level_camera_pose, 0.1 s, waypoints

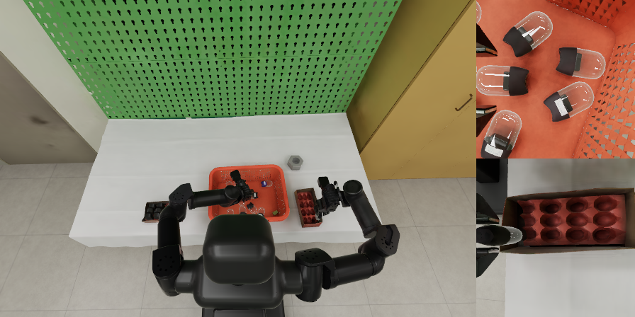R 403 1246 428, 1 100 -6, 100 -1 3, 23. L -14 1336 550, -7 98 18, 91 -1 40, 52. Camera 1403, -2 85 53, 100 2 0
R601811357501600494600499503023 L497834387493598518591499540052

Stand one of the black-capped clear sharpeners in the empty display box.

R600814357501600494600499504000 L496837388494598517592499540054
